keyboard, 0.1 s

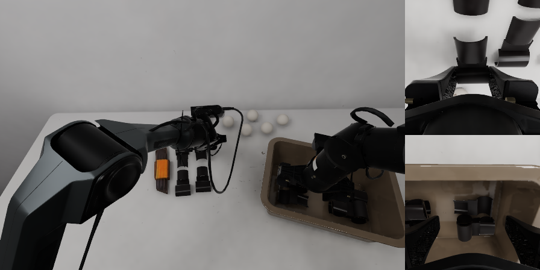R 230 494 259, 1 98 18, -96 -4 28, 94. L -18 547 446, -4 84 54, -100 0 -8, 42. Camera 586, -1 75 66, 100 2 0

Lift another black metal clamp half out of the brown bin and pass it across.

R> d1 f16 w2 x1 L> f5 w1 x4
